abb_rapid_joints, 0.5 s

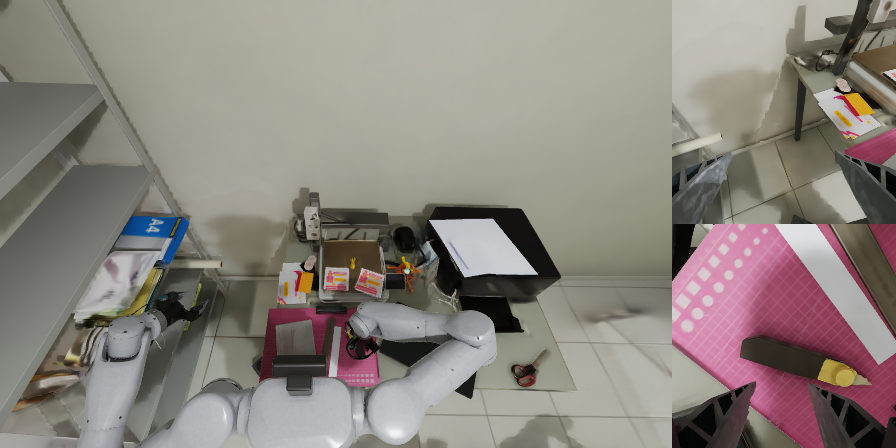R joints 7 -30 -38 -127 -4 25 60, 258 -184 67, 0 0 -100, 74 67 0, 40. L joints 152 -36 -159 -120 -55 42 -37, 350 400 269, 74 -29 -61, -37 -93 0, 83. Camera -77 -55 1219, 63 -3 -78, -1 -100 2
T_ROB_R: MoveAbsJ [7.1,-30.0,-38.0,-127.3,-3.6,24.9,59.6], vmax, fine, tool0;
T_ROB_R: g_MoveTo 40.1;
T_ROB_L: MoveAbsJ [152.3,-36.2,-159.2,-120.0,-55.2,41.9,-36.5], vmax, fine, tool0;
T_ROB_L: g_MoveTo 82.6;

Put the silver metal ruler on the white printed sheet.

T_ROB_R: MoveAbsJ [2.8,-58.9,-33.2,-124.7,-6.2,20.1,60.6], vmax, fine, tool0;
T_ROB_R: g_MoveTo 40.0;
